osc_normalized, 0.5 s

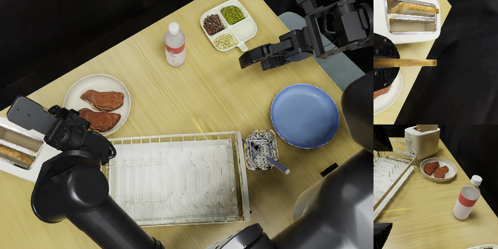R 356 -96 262, 36 65 -67, -10 -69 -72, 105. L 504 376 274, 70 20 -69, 42 -89 17, 11. Camera 107 256 1056, 25 -17 -95, -56 -83 0

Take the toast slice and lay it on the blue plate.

[0.000, 0.000, 0.000, 0.000, 0.000, 0.000, -1.00, -0.293, -0.741, -0.064, -0.272, -0.122, -0.372, 0.80]
